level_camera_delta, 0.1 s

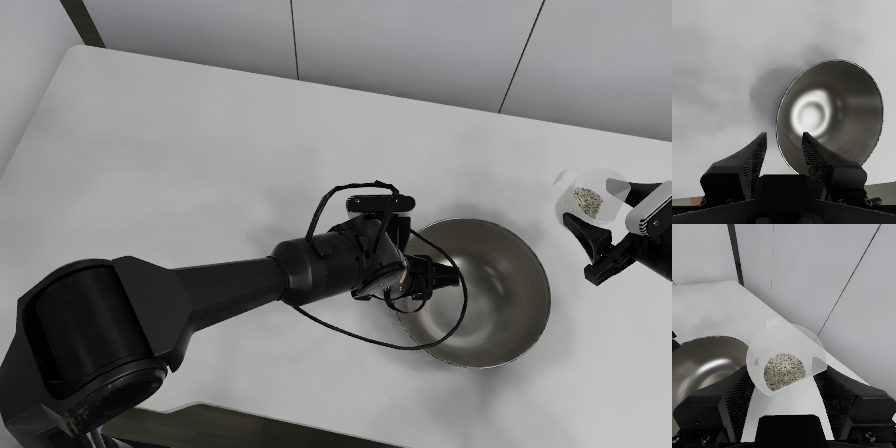R 321 654 338, -50 43 75, 79 -12 60, 67. L 82 730 262, 23 95 21, 97 -22 -10, 47. Camera 853, 0 90 43, 100 0 0

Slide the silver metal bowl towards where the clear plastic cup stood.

R500500500500500500460 L499526511500498499499
